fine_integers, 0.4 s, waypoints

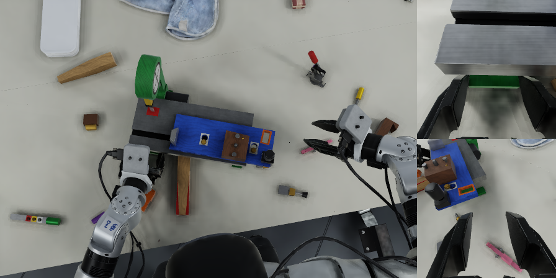R 259 -244 111, 54 69 -48, 73 -66 -14, 35. L 321 91 10, 78 -32 -54, -38 -92 0, 54. Camera 81 8 926, 25 -5 -97, -21 -98 0
25903,-24390,11150,-21687,-8578,-11862,3544,32084,9149,958,25545,-5029,13907,5406

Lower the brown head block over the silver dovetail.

25895,-24391,11133,-21686,-8582,-11842,3620,31564,9400,1018,25517,-5128,13910,6748
